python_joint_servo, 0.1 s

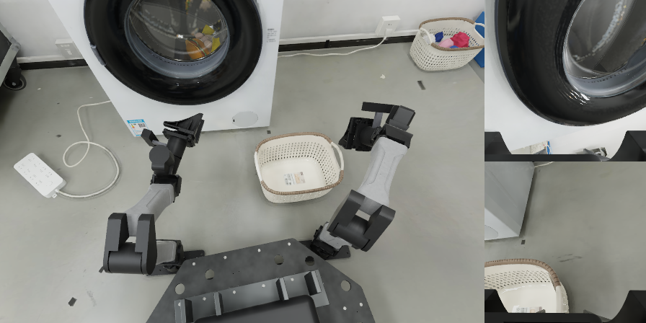R joints -37 77 73 -50 -35 -20, 297 -365 206, 73 17 -66, 1 -97 -24, 45. L joints -7 74 32 56 14 -85, 379 118 290, 91 -36 22, -26 -6 96, 45. Camera -180 18 950, 51 -3 -86, -8 -100 -2
right.servo_j([-0.640, 1.349, 1.280, -0.874, -0.612, -0.343])
right.gripper.move(0.045)
left.servo_j([-0.123, 1.294, 0.552, 0.974, 0.245, -1.481])
left.gripper.move(0.045)

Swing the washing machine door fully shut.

right.servo_j([-0.672, 1.419, 1.448, -1.075, -0.619, -0.423])
left.servo_j([-0.117, 1.281, 0.536, 0.971, 0.267, -1.491])
